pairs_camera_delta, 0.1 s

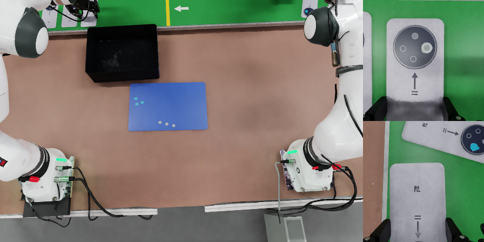R 488 -640 1181, 20 29 94, 9 95 -31, 73. L -450 -507 1181, -2 20 98, 100 -6 3, 73. Camera 1029, 0 -31 -95

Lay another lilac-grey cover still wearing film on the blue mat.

R: rotation rx=+0.1 ry=+0.0 rz=+0.0 grip=-13 | L: position x=+4 y=-3 z=+6 rotation rx=+1.4 ry=+0.5 rz=+0.4 grip=-13
